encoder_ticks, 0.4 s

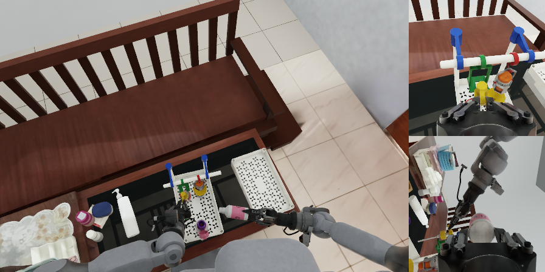R joints -25 14 -60 103 -56 31 52, 285 -90 350, 18 98 3, 16 -6 99, 46. L joints 39 -31 43 -134 -80 1 -66, 372 145 240, 71 -9 -70, -1 -99 12, 9. Camera 65 52 1461, 44 -1 -90, -3 -100 -1
1758,2210,1365,3223,1412,2404,2644,46,2491,1699,2538,522,1133,2063,1294,9

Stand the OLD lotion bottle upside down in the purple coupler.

1792,2211,1327,3222,1415,2397,2651,0,2490,1651,2558,547,1166,2085,1246,0
